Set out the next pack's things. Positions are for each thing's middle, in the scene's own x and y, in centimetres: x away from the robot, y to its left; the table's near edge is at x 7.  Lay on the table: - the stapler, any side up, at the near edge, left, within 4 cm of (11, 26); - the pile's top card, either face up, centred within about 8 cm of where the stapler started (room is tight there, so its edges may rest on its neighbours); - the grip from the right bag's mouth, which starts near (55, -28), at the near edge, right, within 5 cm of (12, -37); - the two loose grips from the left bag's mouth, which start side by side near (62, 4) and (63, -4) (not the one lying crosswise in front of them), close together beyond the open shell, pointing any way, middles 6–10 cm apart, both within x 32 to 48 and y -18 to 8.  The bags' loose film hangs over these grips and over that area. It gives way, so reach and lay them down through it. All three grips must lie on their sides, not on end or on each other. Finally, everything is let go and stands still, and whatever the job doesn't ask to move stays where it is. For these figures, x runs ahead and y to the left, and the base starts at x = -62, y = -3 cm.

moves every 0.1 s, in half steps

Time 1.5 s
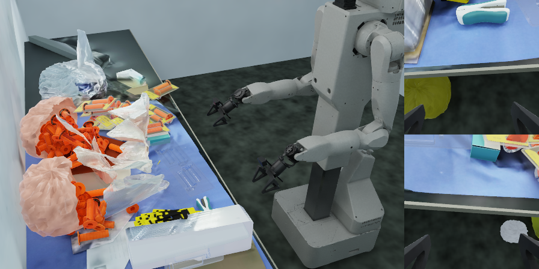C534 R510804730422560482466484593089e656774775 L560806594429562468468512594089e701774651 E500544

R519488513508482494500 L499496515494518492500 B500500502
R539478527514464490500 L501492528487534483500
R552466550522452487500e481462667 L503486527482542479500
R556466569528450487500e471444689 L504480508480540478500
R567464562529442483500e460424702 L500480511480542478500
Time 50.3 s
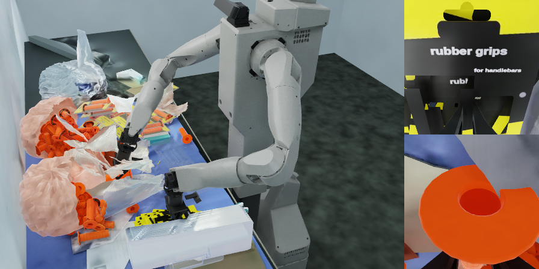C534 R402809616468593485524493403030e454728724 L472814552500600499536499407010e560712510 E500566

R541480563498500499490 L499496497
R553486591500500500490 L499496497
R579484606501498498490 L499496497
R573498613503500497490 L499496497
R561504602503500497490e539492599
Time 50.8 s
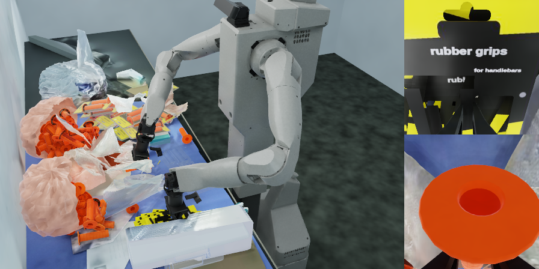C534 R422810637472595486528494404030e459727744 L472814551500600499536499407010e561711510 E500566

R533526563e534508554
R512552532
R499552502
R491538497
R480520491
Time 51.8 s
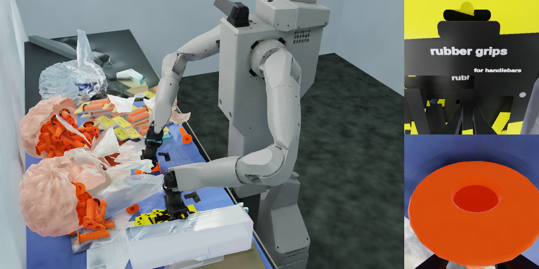C534 R428827645474596487527494404042e466732750 L471814552500600499536499407010e560711510 E500566

R475488498499504504512 B500500505
R476482496
R482486496
R484488497
R490492499
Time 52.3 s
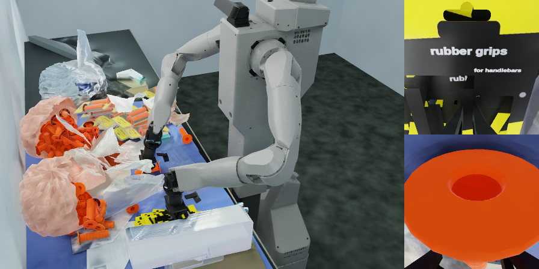C534 R427826644473595486527494404048e465732749 L472814552500600499536499407010e560711510 E500566

R494494500
R497498501
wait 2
R498464499 L519486517
R496432499 L539470533
R471406469493494502500 L559470555506498502500
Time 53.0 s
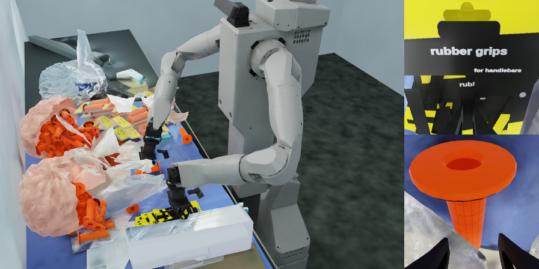C534 R427818642473595486527493404048e464730749 L476810557499600500536500407010e563710509 E500566

R440402454492490504500 L568480560509494505500
R413442427488486504500 L589494578514490507500
R400478410484484503500 L607502593521490507500
R402502400484482503505 L614506597521490507500
R411504397487480502505 L614506593519488507500
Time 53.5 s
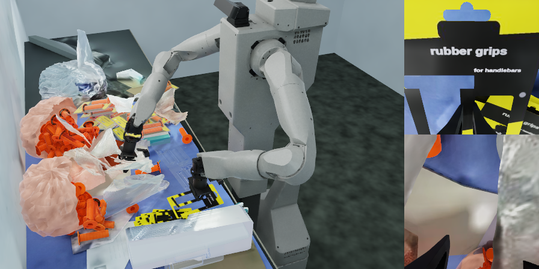C534 R404808624473592471539483410051e456727738 L497808578491599514543517411010e577707507 E500566

R421502411489484502500 L601502586518490509500
R426498421490486503500e484506418 L595502584518492509500
R450498444493490502500e491504442 L579502564511494504500e550504507
R468504465496494501500 L568502547506496500500e542506508
R493508483 L559502538
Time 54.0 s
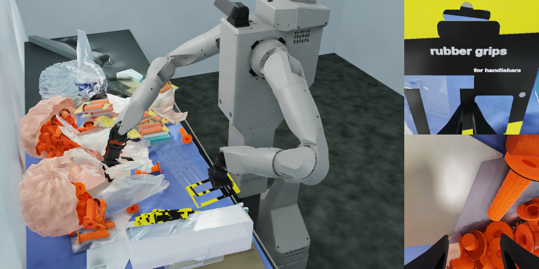C534 R391808608475589461548476415052e452727723 L515808594485596524547528416010e589707508 E500566

R502504494 L565506533
R503504503 L548520525
R502504505 L533534516
R501504504 L514556507
R501504504 L502566505e502542520
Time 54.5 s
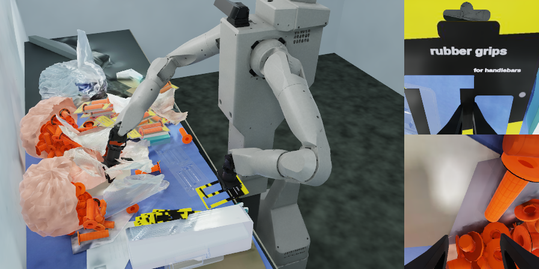C534 R391808608475589461548476416052e452727722 L524815598485596523548528417010e591710510 E500566

R501502503 L498562506e502542520
L504556508
L499536497
L481512483
L465500473
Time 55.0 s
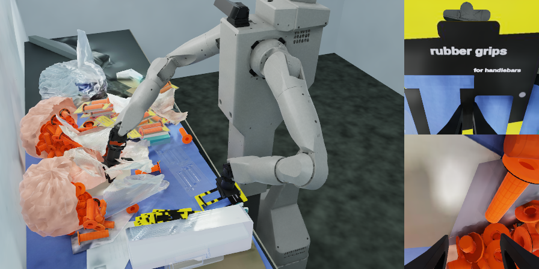C534 R391808608476589461549477416052e452727722 L522824597486596524547528416010e591716512 E500566

L460498469
L467502467
L473502469
L483500481499500502509
L492500493
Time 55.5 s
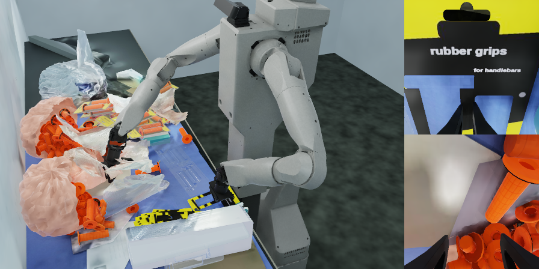C534 R391808608476589461549477416052e452727722 L515824590485596524547528417010e589715511 E500566

L500500500500500500517
L502500501500500500517
L500500500500500500511
hold
hold
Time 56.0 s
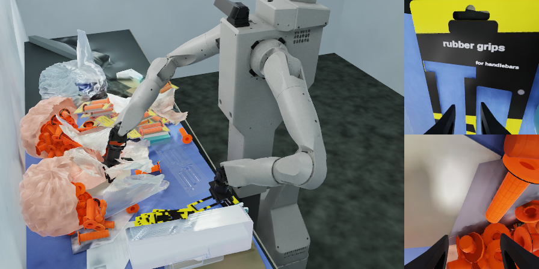C534 R391808608476589461549477416052e452727721 L515824590485596524547528417026e589714511 E500566

hold
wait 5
R512500479510506495500 L503484497
R521500459519510490500 L505468491
R531494430519510488500 L508454490
R542484404517508489500 L507452486496498499500
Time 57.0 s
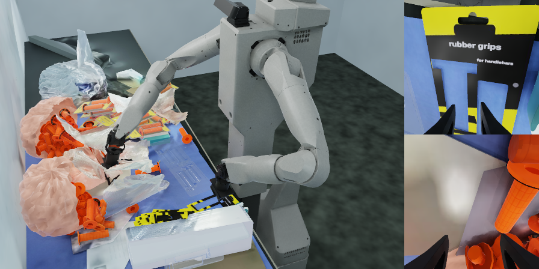C534 R392810606478595478540488409052e452728712 L517819590486596524547528416026e590711510 E500566

R536498415514506490500 L512434491489496494510
R526516431512504491500 L517418500484494490510
R512538460506502494500 L518396510481494489516
R500550483 L520388509479494488511
R498556493 L515400512482494490512
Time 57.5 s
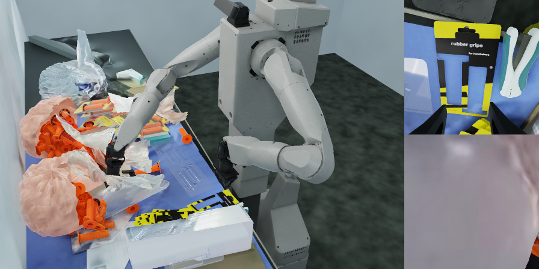C534 R396815592482597484538492408052e454730693 L523797590496600507554508416045e592705508 E500566

R501560496e511506468 L512416508484494492508
R507554492e511504470 L509442505489496494507
R505542487 L504458506495498496500
R502518484497502501491 L501478504
R504506489498502499491 L497492501
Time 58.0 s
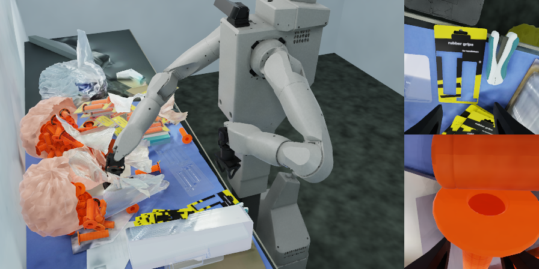C534 R395826593482597485537493408046e456731688 L526785590501600500556499417053e590704507 E500566

R505500493498500499470
R506500494498500499476
R506500496500500500488
R504500495500500500490
R503500497498500499490
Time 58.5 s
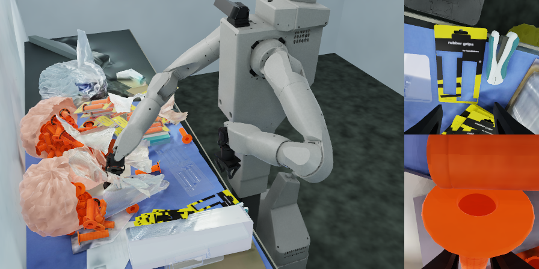C534 R395826592482597485537493407029e456731687 L526785590500600500556499417053e590704507 E500566

R503500499498500499490
hold
R503500497
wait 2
R496478501
R489456502
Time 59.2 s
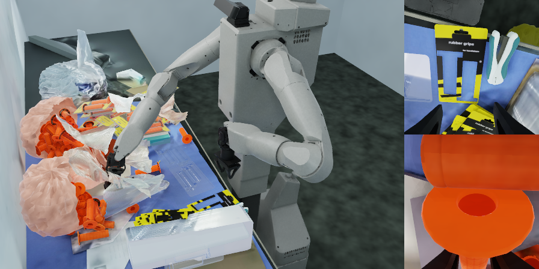C534 R397824592483597485538492408029e456731689 L526785590500600500556499417053e590704507 E500566

R495432507
R498422516499500504490
R534422529496502511490
R564436542494502517490
R559464536494500511490e495500585
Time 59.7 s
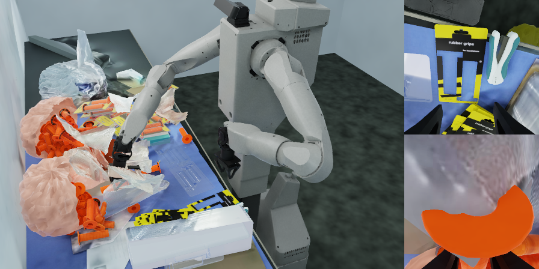C534 R404807595475595481538491408029e452729705 L526785590500600500556499417053e590704507 E500566

R576492561500504500490e505508587
R580502590506510496490
R597504598505510491490
R593512608505510491490
R583522595505510493490
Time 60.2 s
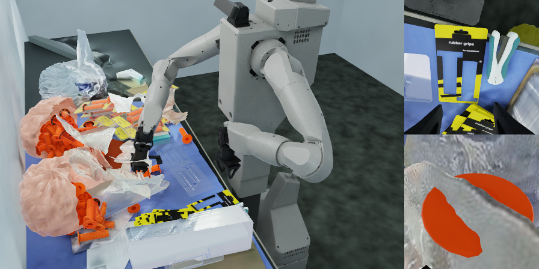C534 R425807614478596486531493405029e456732725 L526785590500600500556499417053e590704507 E500566

R573530586505508493490
R549556554504504495490
R528576529
R516568508
R509552503e520526492
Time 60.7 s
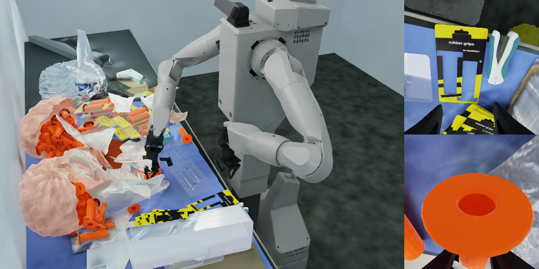C534 R435821625480597488528494404029e461735734 L525785590500600500556499417053e590704507 E500566

R503536499
R499530497
R500520500500500500509
R498508499
R500502500500500500520
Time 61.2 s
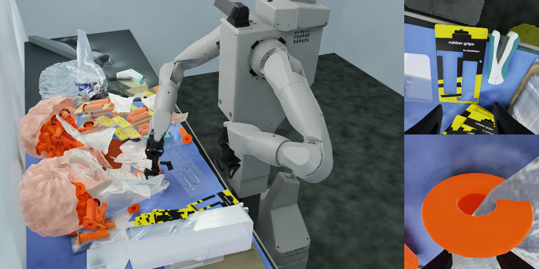C534 R434825625480597488527494404033e463738733 L525785590500600500556499417053e590704507 E500566

R502502501500500500520
R500502500500500500512
hold
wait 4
R507472505
R512442508
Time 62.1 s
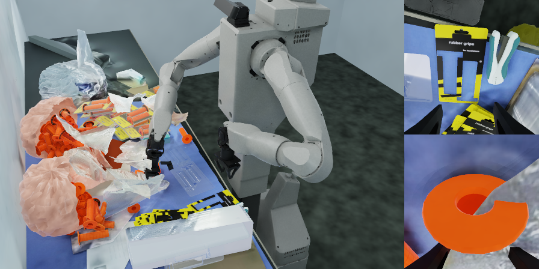C534 R436824625481597488528494404048e463737734 L525785590500600500556499417053e590704507 E500566

R522420516
R518414528
R532408552499502502510
R554406570499500502510
R567404579500500500513
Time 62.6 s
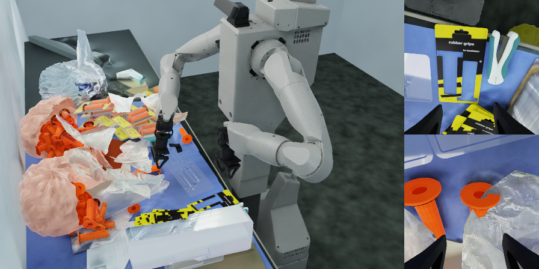C534 R448803634480597487528493404059e463731747 L525785590500600500556499417053e590704507 E500566

R566406583502502501508
R557416571500500500510
R553424561500500500507
R534446546500500500506
R521462531e516488533
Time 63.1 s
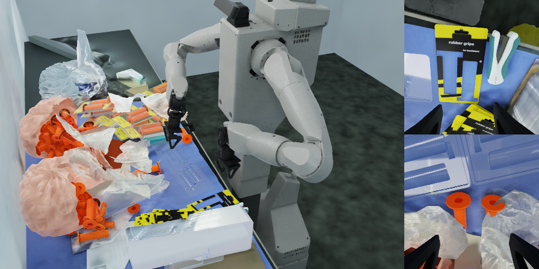C534 R460785648481597488528494404071e466723763 L525785590500600500556499417053e590704507 E500566

R509482516e511498517
R506496508
R505502504
hold
hold
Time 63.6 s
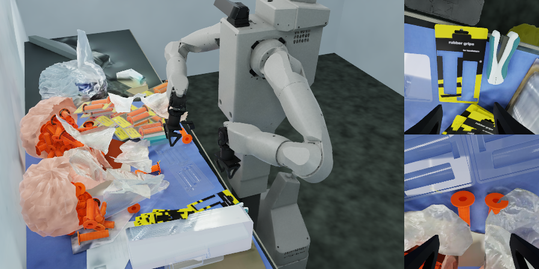C534 R460784650480597488527494404072e468722765 L525785590500600500556499417053e590704507 E500566

hold
hold
hold
hold
hold
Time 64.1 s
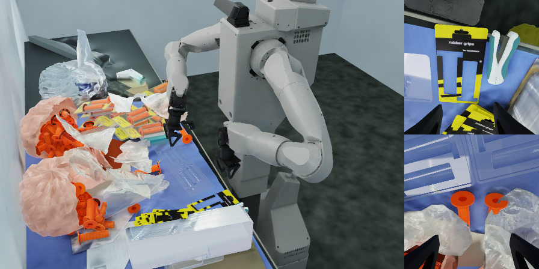C534 R460784650480597488527494404072e468722765 L525785590500600500556499417053e590704507 E500566

hold
hold
hold
hold
hold
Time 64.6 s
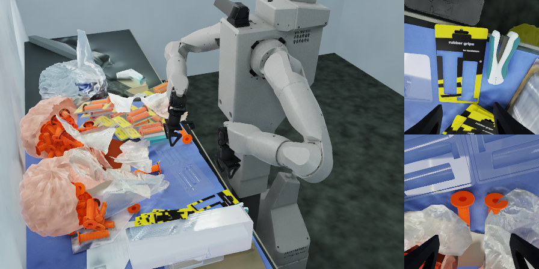C534 R461784650480597488527494404072e468722765 L525785590500600500556500417053e590704507 E500566

done
